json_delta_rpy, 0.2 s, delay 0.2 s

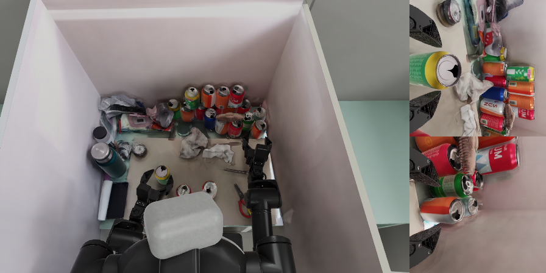R 554 -313 101, 91 -19 -38, -21 -98 0, 72. L 392 121 82, 86 -31 -41, -34 -94 0, 78. Camera 35 -42 1292, 40 -2 -92, -2 -100 1

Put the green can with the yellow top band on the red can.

{"left": {"position": {"x": -0.5, "y": -0.2, "z": 0.6}, "rotation": {"roll": -0.2, "pitch": -0.2, "yaw": 0.0}, "grip": 0.77}}
